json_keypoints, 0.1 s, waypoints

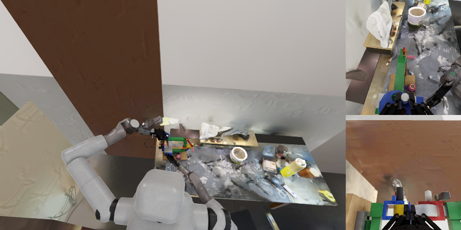R 423 32 121, 65 76 -1, 0 1 100, 2. L 476 30 292, 15 -80 -58, -98 -19 0, 13. Camera -102 -39 1193, 65 4 -76, 8 -100 2
{"right": {"points": [345.2, -59.4, 122.1, 423.5, 31.5, 110.3, 423.5, 31.7, 132.5]}, "left": {"points": [457.8, 126.4, 360.8, 459.8, 26.9, 291.7, 492.5, 33.1, 291.7]}}

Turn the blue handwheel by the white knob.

{"right": {"points": [337.0, -59.8, 122.8, 415.0, 31.3, 111.9, 414.9, 31.5, 132.8]}, "left": {"points": [457.0, 125.9, 361.4, 461.1, 27.4, 291.4, 490.5, 33.2, 291.4]}}
